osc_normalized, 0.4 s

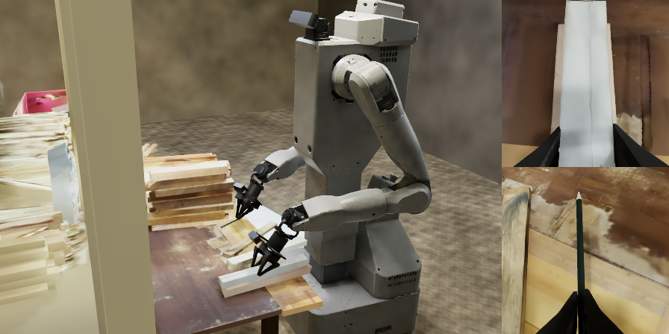R 361 -106 70, 65 36 -68, 49 -87 1, 6. L 421 275 52, 65 8 -75, 13 -99 1, 41. Camera 946 1710 979, -31 -89 -34, -94 33 0

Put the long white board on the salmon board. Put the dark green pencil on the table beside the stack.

[0.189, 0.175, -0.012, 0.003, 0.007, 0.014, 1.00, 0.001, 0.003, -0.012, -0.009, 0.002, -0.014, -0.21]
